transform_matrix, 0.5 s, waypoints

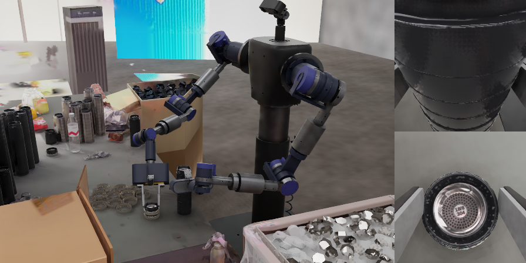R 572 95 64, 17 61 -77, 96 -27 0, 56. L 430 110 145, -8 -93 -36, -100 8 0, 64. Camera 939 1675 974, -32 -88 -34, -94 34 0
right matrix: 0.205 0.964 0.171 0.572 0.742 -0.267 0.614 0.095 0.638 0.001 -0.770 0.064; gripper: 0.056
left matrix: -0.034 -0.996 -0.078 0.430 -0.356 0.084 -0.931 0.110 0.934 -0.004 -0.358 0.145; gripper: 0.064

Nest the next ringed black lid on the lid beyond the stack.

right matrix: 0.205 0.964 0.171 0.572 0.759 -0.267 0.594 0.095 0.618 0.008 -0.786 0.062; gripper: 0.052
left matrix: -0.041 -0.997 -0.071 0.430 -0.358 0.081 -0.930 0.110 0.933 -0.012 -0.360 0.145; gripper: 0.061
